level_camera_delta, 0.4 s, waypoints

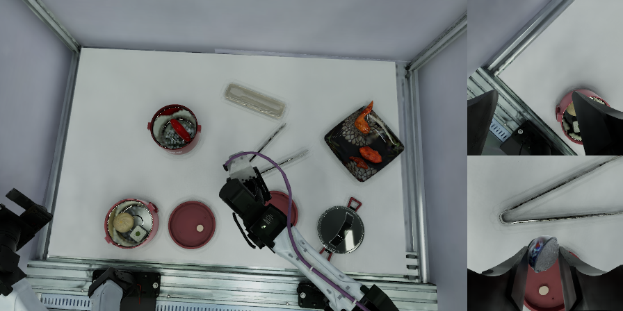R 49 890 104, -7 76 64, 91 -21 35, 36. L -490 753 2, -43 77 47, 73 0 68, 89. Camera 1009, 0 98 21, 100 0 0

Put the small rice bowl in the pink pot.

R335472463511473507464 L500500500500500500501
